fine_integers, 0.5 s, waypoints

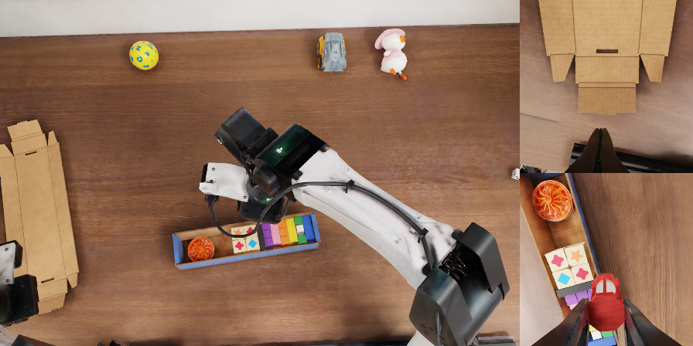R 273 35 147, 6 23 -97, 99 -14 2, 26. L 119 431 91, 10 3 -99, 26 -97 -1, 0. Camera 33 30 896, 37 -1 -93, -3 -100 0
27257,3541,14718,-22517,-19617,-2976,2577,11942,43131,9119,-30918,-4062,-1575,0

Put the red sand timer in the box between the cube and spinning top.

22521,9563,12182,-19527,-22147,-2557,1996,11950,43161,9107,-30841,-4118,-1648,0
